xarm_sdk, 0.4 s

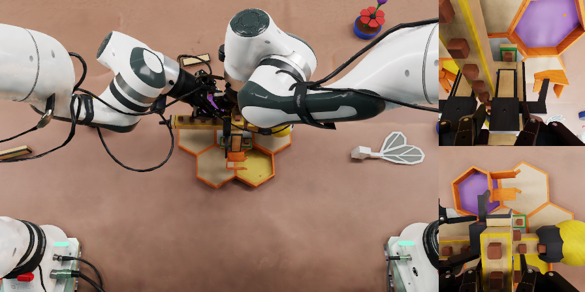R 336 -24 184, 0 0 -100, -5 -100 0, 45. L 368 24 161, -4 -71 -71, 100 -5 -1, 51. Camera -89 19 1042, 36 1 -93, 0 -100 -2
right.set_servo_cartesian([335.5, -23.8, 184.2, -179.8, -0.1, -3.1])
right.set_gripper_position(436)
left.set_servo_cartesian([368.5, 23.6, 160.5, -179.2, 45.1, 87.9])
left.set_gripper_position(496)

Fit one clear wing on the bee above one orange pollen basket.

right.set_servo_cartesian([337.1, -19.9, 191.8, -179.5, -0.4, -3.0])
right.set_gripper_position(437)
left.set_servo_cartesian([369.5, 17.4, 164.0, -179.7, 45.5, 87.4])
left.set_gripper_position(497)
